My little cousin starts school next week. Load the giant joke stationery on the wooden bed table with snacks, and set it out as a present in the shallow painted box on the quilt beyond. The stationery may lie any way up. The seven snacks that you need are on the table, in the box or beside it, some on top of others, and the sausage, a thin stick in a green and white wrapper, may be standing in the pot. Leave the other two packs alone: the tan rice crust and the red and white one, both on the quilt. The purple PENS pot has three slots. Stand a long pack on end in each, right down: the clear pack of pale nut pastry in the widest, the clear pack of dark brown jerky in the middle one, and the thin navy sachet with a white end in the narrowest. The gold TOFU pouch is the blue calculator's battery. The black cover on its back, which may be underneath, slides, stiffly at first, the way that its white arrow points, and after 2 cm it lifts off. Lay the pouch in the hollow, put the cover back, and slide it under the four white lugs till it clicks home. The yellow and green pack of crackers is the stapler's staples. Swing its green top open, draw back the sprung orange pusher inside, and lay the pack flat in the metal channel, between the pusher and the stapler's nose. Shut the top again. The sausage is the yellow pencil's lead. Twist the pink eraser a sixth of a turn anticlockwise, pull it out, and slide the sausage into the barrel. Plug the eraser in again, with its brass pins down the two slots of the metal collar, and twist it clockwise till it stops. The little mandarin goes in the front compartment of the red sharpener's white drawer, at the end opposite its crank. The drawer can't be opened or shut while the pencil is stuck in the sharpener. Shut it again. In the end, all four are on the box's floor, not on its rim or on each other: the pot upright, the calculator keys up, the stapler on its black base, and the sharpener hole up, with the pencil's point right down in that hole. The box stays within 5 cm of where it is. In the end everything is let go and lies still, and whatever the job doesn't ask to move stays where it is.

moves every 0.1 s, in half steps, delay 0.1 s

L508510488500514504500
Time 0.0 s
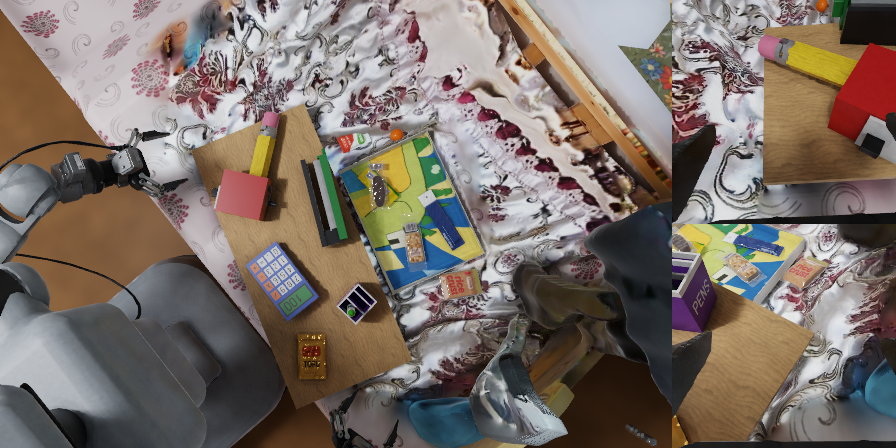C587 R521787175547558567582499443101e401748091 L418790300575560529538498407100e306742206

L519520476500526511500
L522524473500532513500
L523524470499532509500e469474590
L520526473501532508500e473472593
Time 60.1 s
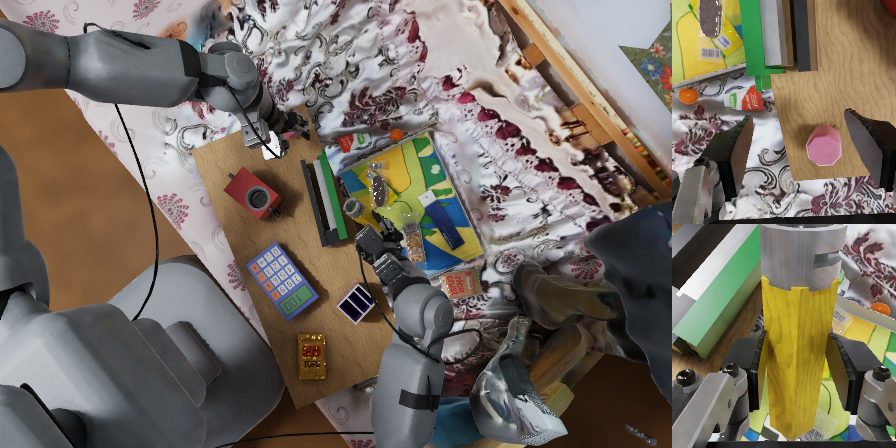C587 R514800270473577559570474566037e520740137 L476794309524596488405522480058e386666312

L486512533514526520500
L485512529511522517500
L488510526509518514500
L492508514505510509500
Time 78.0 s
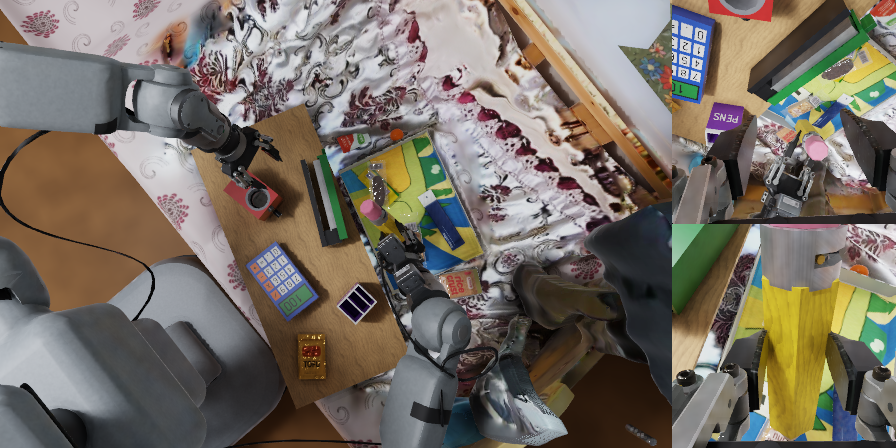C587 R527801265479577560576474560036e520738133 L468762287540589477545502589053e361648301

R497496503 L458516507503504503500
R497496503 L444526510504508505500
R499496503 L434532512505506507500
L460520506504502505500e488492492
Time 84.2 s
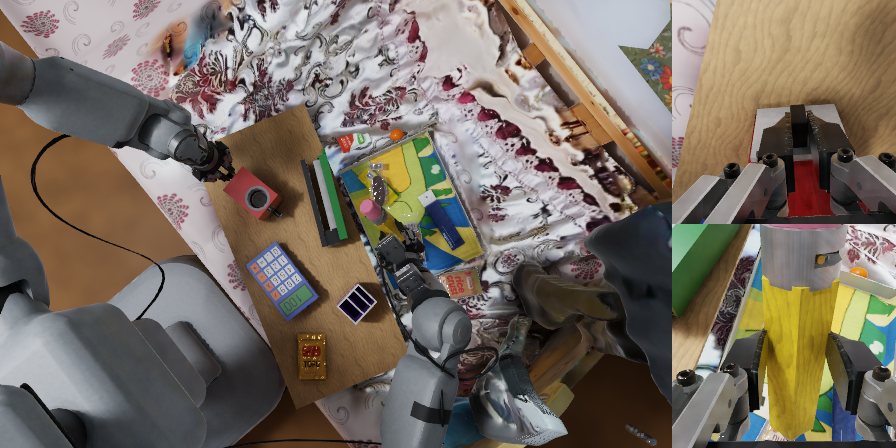C587 R526800266479577560576474560036e520738133 L439814293522596485563498578010e374665312

L465504528
L469502524
L473502520
L484502514
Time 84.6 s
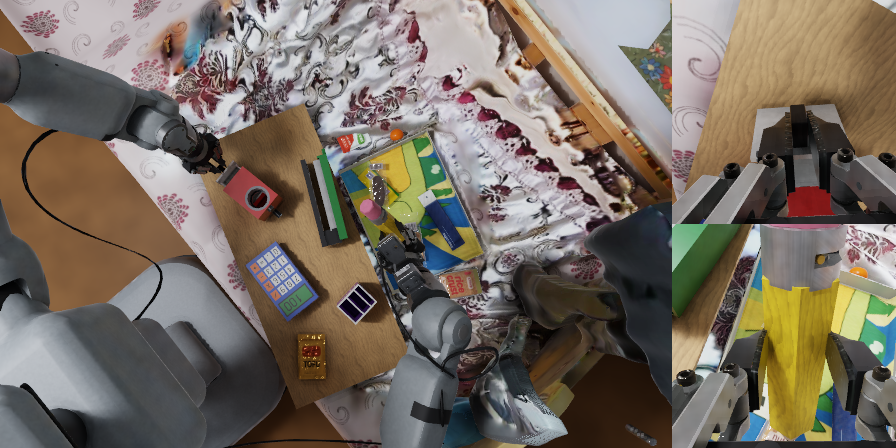C587 R526800266479577560576474560036e520738133 L433814297522596485563498578010e370664311

L485502512
L485502512
L483502513
L485502512
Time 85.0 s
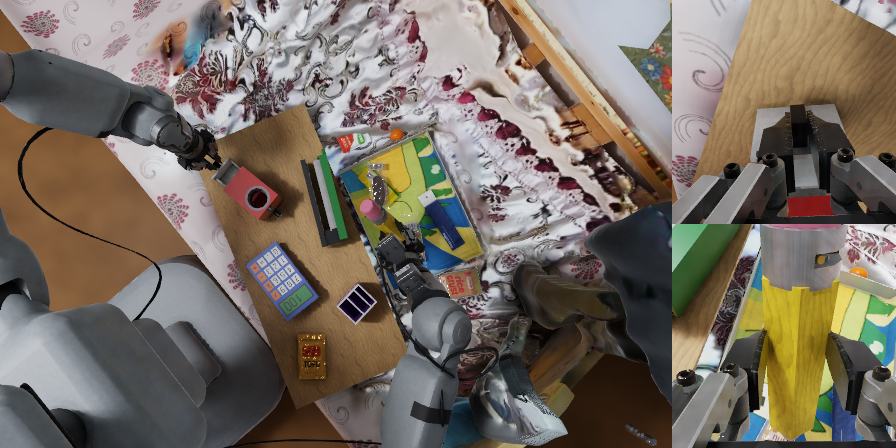C587 R526800266479577560576474560036e520738133 L431814299522596485563498578010e368664311

L485502512
L485502512
L488502509
L494502507
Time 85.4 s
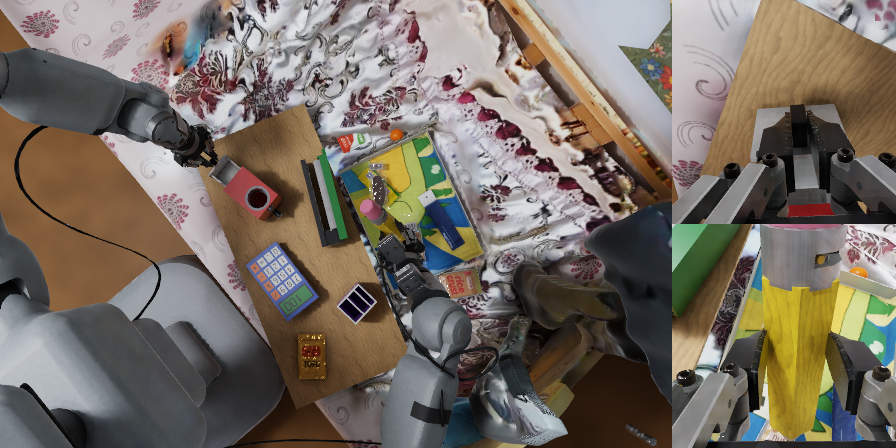C587 R526800266479577560576474560036e520738133 L429814300522596485562498578010e366664310

L495502504
L495502504
L495502504
L495502504
L495502504
L497502503
L497502503
L497502503
L497502503
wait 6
L498500501500500500530
L498500501500500500530
L502498499500500500525
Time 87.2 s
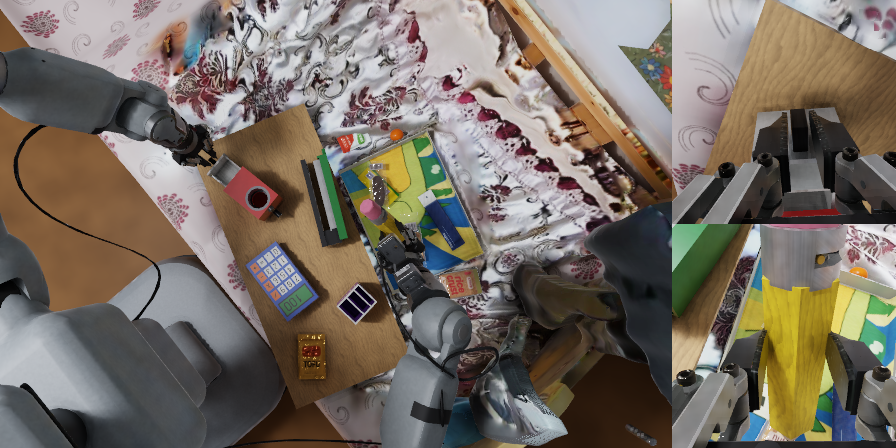C587 R526800266479577560576474560036e520738133 L428814301521597485562498578022e366664310

L504498499500500500508
L506498498
L505496496
L505498496
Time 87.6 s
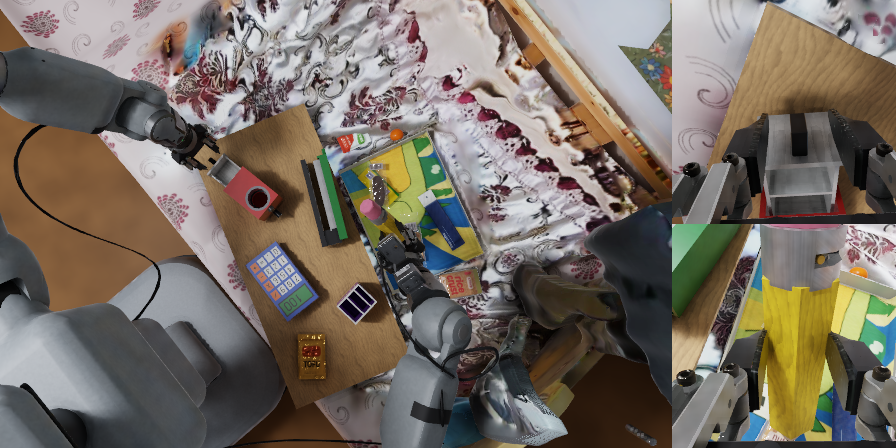C587 R526800266479577560576474560036e520738133 L428814302521597486562498578038e366664310

L504498494
L504498494
L504498494
L504498494
L504498494
L504498494
L502498495
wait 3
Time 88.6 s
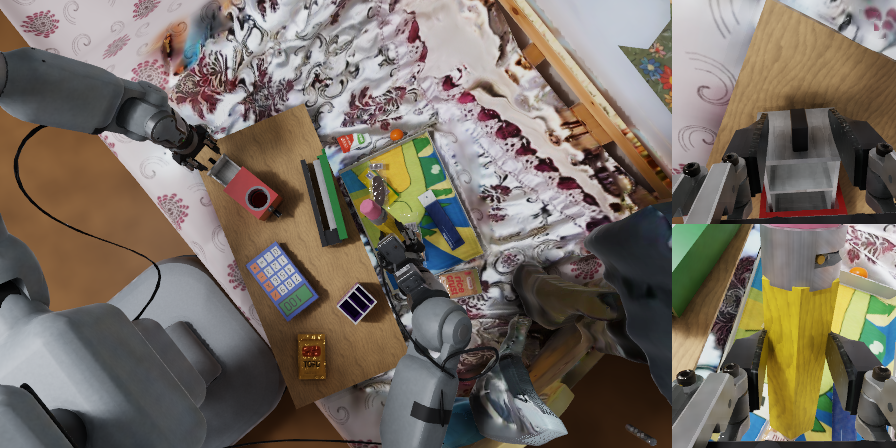C587 R526800266479577560576474560036e520738133 L428814301521597485562498578038e365662309

L494464507500502500508
L488428515500502500508
L525420538507510495506
L557432551512518493500
L571458553512518493500
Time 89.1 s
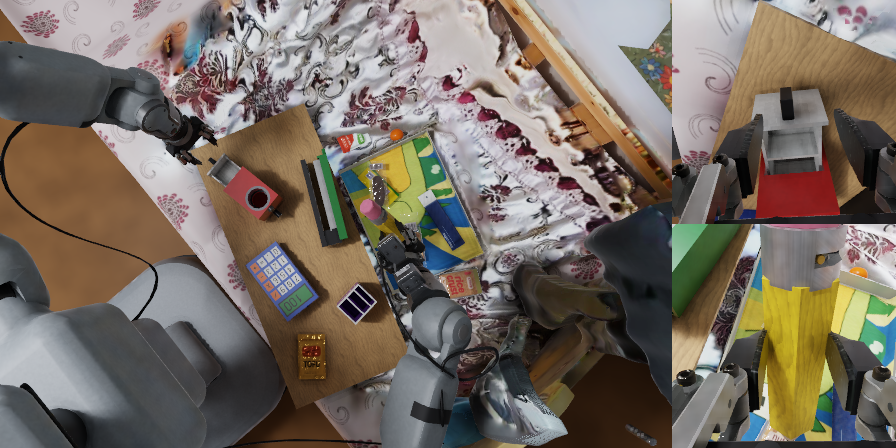C587 R526800266479577560576474560036e520738133 L430802305521597486566497575046e363656306

L570480546511512494500
L565492538507510495500
L541494523503506497500
L542498523505504496500
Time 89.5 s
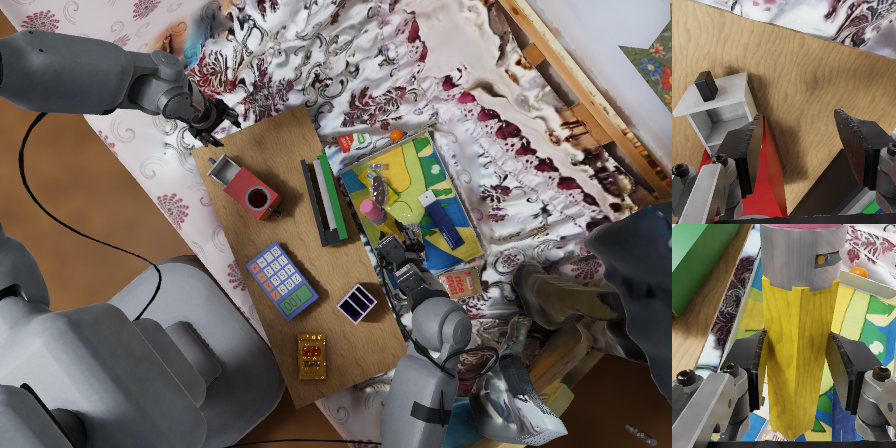C587 R526800266479577560576474560036e520738133 L443798313524597490573489568046e371654306

L555504522505506496500
L572502527505508496500
L546502519
L546504515503504497500
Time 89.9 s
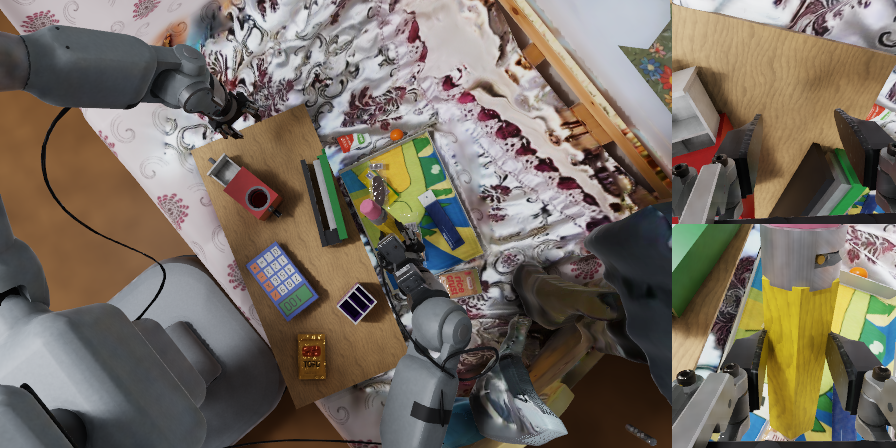C587 R526800266479577560576474560036e520738133 L454798317525596492575486565046e379656307

L557508515502504495500
L573508520502506495500
L546506515
L547506512503502497500
